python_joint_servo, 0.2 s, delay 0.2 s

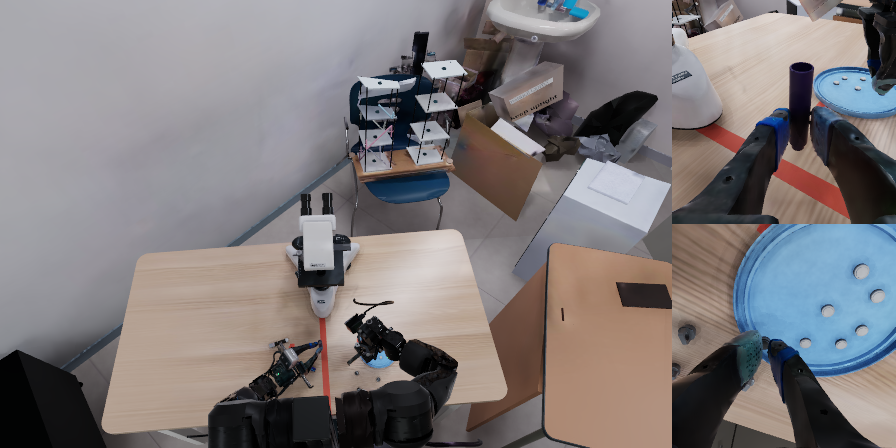R joints 33 35 -67 75 51 -8 -67, 237 -142 39, -3 -1 -100, 54 -84 -1, 8. L joints -18 -16 67 27 -16 -17 -67, 263 11 79, 54 -84 0, -84 -54 0, 13. Camera -114 -37 1285, 56 -3 -83, -9 -100 -2
right.servo_j([0.582, 0.605, -1.175, 1.314, 0.882, -0.140, -1.169])
right.gripper.move(0.008)
left.servo_j([-0.322, -0.282, 1.169, 0.479, -0.281, -0.293, -1.163])
left.gripper.move(0.013)

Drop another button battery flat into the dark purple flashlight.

right.servo_j([0.769, 0.462, -1.166, 1.492, 0.869, -0.347, -1.477])
right.gripper.move(0.003)
left.gripper.move(0.000)
